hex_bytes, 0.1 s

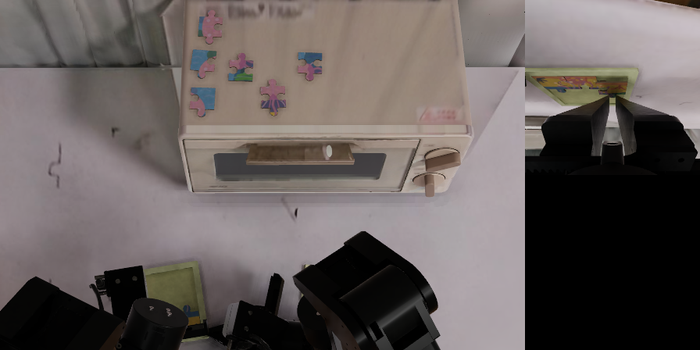R -66 1100 263, -92 34 19, -21 0 -98, 0. L -161 1092 286, -11 76 64, -99 0 -17, 7. Camera 1112, 0 91 41, 100 0 0

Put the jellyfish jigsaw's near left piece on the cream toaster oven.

800800800800800800FFF7F28017ED800800800FFF
